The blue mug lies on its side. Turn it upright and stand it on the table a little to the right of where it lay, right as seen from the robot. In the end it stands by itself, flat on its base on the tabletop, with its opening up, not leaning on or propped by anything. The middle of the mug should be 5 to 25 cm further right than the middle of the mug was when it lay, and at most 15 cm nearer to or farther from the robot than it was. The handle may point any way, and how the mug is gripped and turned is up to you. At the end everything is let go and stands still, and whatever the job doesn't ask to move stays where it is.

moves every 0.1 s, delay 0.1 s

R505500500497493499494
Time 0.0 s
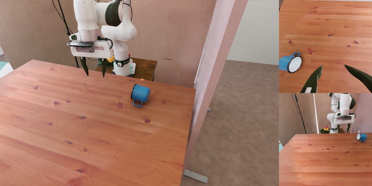C540 R441614421500599485403503522084e468513544

R511501500494485497494
R517502501492483495490
R519502502492483496492
R521501501492483496489
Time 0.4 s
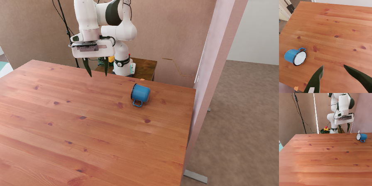C540 R446615421509597477400508498071e465513547

R522502501492483496493
R521502501492483496490
R521502500492483496493
R521501501492483495490
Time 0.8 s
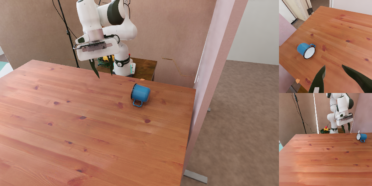C540 R454615422519594471404511475060e461514551

R520501501493483495493
R521501501493483496500
R522501500492483496500
R521501501492484496500
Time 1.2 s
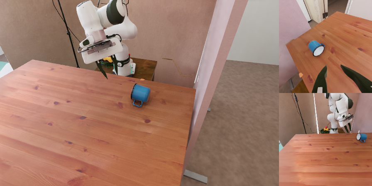C540 R464616422533589468416513447052e454515553

R520502501492484495500
R520501501492483496500
R521501500492483496500
R520502500493483496500
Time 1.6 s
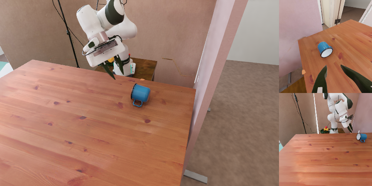C540 R472616423544584468430510429052e448516552

R521502500493483496500
R518502500494484496500
R516501500494487496500
R512500499495490497500
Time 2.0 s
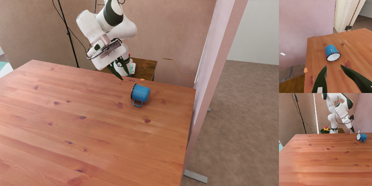C540 R481617424557578473451505413052e442516549

R507500499498495498500
R506500499499495499500
R507500500498494499500
R508501499497494498500
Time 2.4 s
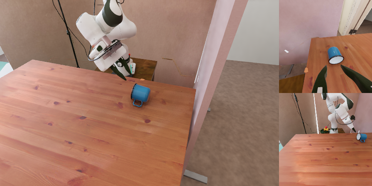C540 R484617424560576476459503409052e440516546

R507501500497494498500
R507501500497494498500
R506500499498495499500
R503500499e504498495
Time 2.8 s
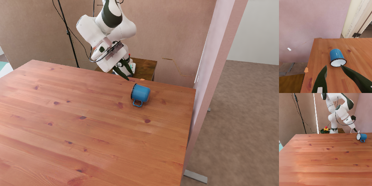C540 R486618424563574477466500406052e439516544

hold
hold
hold
hold
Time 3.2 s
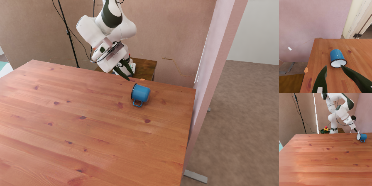C540 R487618424564574478467500406052e440515543

R507513498
R512525497
R509524497
R508517496
R508510496
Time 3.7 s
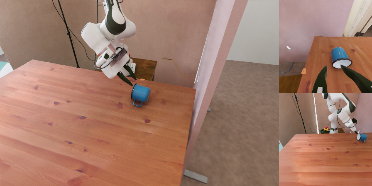C540 R491625423564574478467500405052e442514535

R510516496500501499500
R508517497
R506509496
R504506497
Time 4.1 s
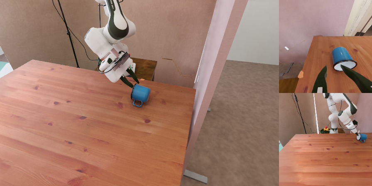C540 R494631422564574478467501406052e444513530

R504506497
R504507498
R504506497
R504506497
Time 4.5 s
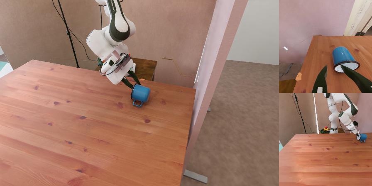C540 R496633421564573478467501406052e445513527

R503505498
R501503499500500500460
R499500499499500500460
R499500499499500500464
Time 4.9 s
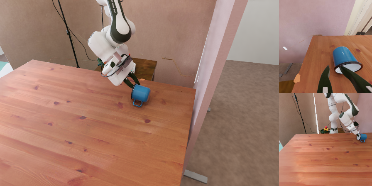C540 R497635421564573478467500406017e446513525

R500500500500500500484
R500500500500500500492
R500500500500500500492
R500500500500500500492
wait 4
R499495500501500503492
R498490500502499506492
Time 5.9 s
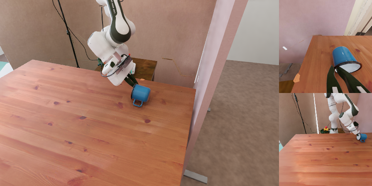C540 R497634421563574478467500406009e446513526

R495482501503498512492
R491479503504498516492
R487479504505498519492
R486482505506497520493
